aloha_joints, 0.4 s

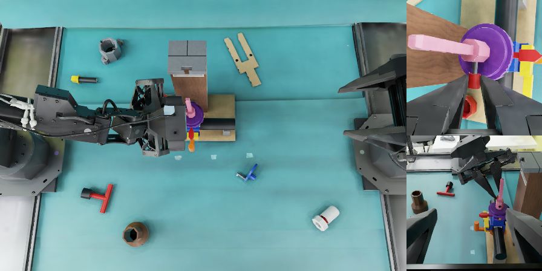R joints -1 -64 53 1 21 0, -1 -213 346, 1 99 -17, 100 -1 -1, 61. L joints -2 -7 33 42 36 -27, 67 67 151, 38 -52 -76, -91 -4 -42, 10. Camera -158 -3 784, 26 2 -96, 0 -100 -2
[-0.037, -0.115, 0.581, 0.727, 0.631, -0.465, 0.14, -0.020, -1.119, 0.932, 0.026, 0.364, -0.007, 0.91]

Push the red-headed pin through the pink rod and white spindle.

[-0.039, -0.164, 0.630, 0.728, 0.626, -0.466, 0.00, -0.020, -1.119, 0.932, 0.026, 0.364, -0.007, 0.90]
